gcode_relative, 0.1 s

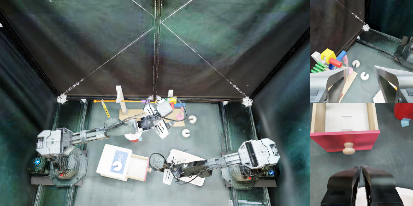R -4 -25 84, 20 56 -80, 96 -27 5, 0. L 155 -66 373, 42 -70 -57, -86 -51 0, 41. Camera -210 14 1242, 45 -1 -89, 1 -100 2

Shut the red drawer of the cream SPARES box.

T1 G91 G1 X-3.3 Y6.3 Z-9.1 A-0.5 B0.8 C1.2 S0.0
